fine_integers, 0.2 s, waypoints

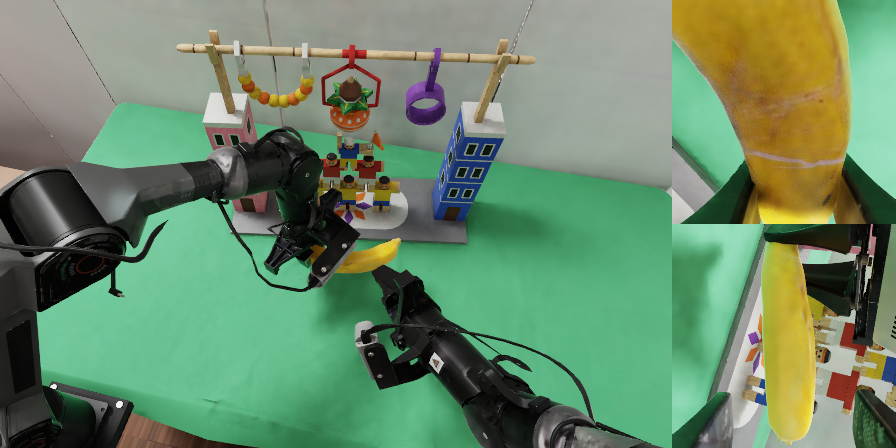R 257 -85 141, 68 61 -41, 25 34 91, 52. L 321 43 71, -4 -8 -100, -91 41 1, 28. Camera 10 -66 724, 49 11 -86, 21 -98 0
25655,-8477,14084,8444,21371,13204,5160,32051,4288,7147,16608,-25718,688,2850

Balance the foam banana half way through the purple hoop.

25815,-8372,14217,8386,21336,13220,5234,32624,4399,7460,14774,-26970,755,0
